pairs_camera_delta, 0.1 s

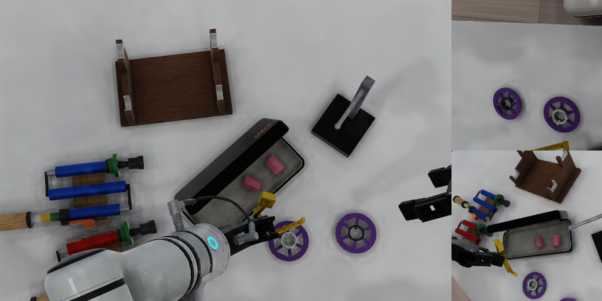R 219 46 775, -60 22 77, 63 -47 62, 62. L 39 88 836, 42 -8 90, -87 24 43, 4. Camera 924, 0 -26 -97

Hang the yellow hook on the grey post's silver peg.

R: position x=+0 y=+0 z=+0 | L: position x=+5 y=-9 z=+2 rotation rx=+7.1 ry=-1.0 rz=+7.5 grip=-4
